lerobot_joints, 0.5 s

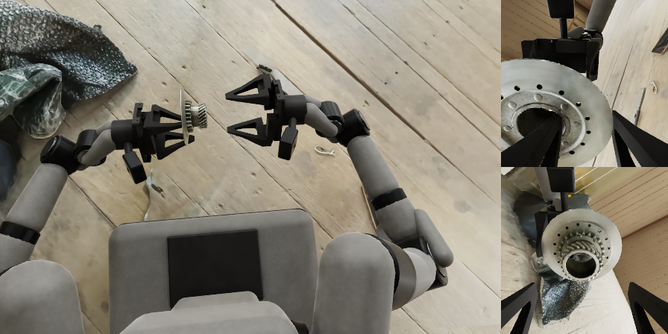R joints 1 47 -12 -109 6 -63 -52, 369 -56 358, 0 100 0, 49 0 87, 78. L joints 0 48 -19 -108 -7 -62 -38, 351 33 325, 1 -100 -1, -51 1 -86, 40. Camera 147 -33 971, 19 -8 -98, -8 -99 6
{"right_j1.pos": 1.4, "right_j2.pos": 46.6, "right_j3.pos": -11.9, "right_j4.pos": -108.7, "right_j5.pos": 5.8, "right_j6.pos": -63.2, "right_j7.pos": -51.5, "right_grip.pos": 87, "left_j1.pos": 0.5, "left_j2.pos": 47.7, "left_j3.pos": -19.3, "left_j4.pos": -108.4, "left_j5.pos": -7.2, "left_j6.pos": -62.4, "left_j7.pos": -38.0, "left_grip.pos": 45}

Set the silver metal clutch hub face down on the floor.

{"right_j1.pos": 1.8, "right_j2.pos": 38.9, "right_j3.pos": -14.6, "right_j4.pos": -111.9, "right_j5.pos": -2.5, "right_j6.pos": -56.5, "right_j7.pos": -50.7, "right_grip.pos": 87, "left_j1.pos": 0.5, "left_j2.pos": 47.7, "left_j3.pos": -19.3, "left_j4.pos": -108.5, "left_j5.pos": -7.0, "left_j6.pos": -62.5, "left_j7.pos": -38.0, "left_grip.pos": 0}
